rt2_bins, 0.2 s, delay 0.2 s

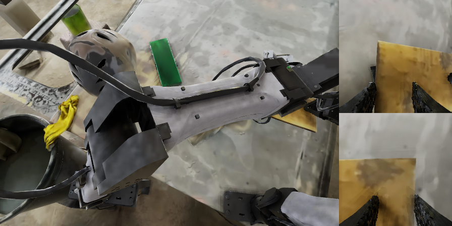R 283 -376 76, 40 19 -90, -18 -94 -28, 42. L 299 -229 117, 48 -33 -82, -13 -94 30, 42. Camera 53 0 552, 36 9 -93, 11 -99 -6

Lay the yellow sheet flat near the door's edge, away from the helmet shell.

0 118 112 120 130 127 118 140 120 111 120 130 127 120 141
